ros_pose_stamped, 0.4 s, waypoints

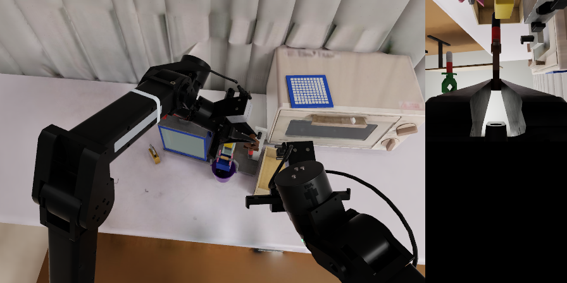R 269 -125 264, 68 8 -73, -12 99 0, 12. L 385 -62 225, -16 -87 -46, 98 -20 5, 13. Camera 38 2 822, 48 3 -87, 6 -100 0
right_pose: {position: {x: 0.2688, y: -0.1246, z: 0.2645}, orientation: {x: -0.054, y: 0.928, z: 0.020, w: 0.367}}
right_gripper: {position: 0.0124}
left_pose: {position: {x: 0.3845, y: -0.0617, z: 0.2250}, orientation: {x: 0.671, y: 0.529, z: -0.390, w: 0.344}}
left_gripper: {position: 0.0127}

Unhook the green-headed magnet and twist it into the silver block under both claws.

right_pose: {position: {x: 0.2697, y: -0.1242, z: 0.2683}, orientation: {x: -0.054, y: 0.926, z: 0.024, w: 0.374}}
right_gripper: {position: 0.0000}
left_pose: {position: {x: 0.4104, y: -0.0803, z: 0.1861}, orientation: {x: 0.681, y: 0.540, z: -0.385, w: 0.310}}
left_gripper: {position: 0.0000}
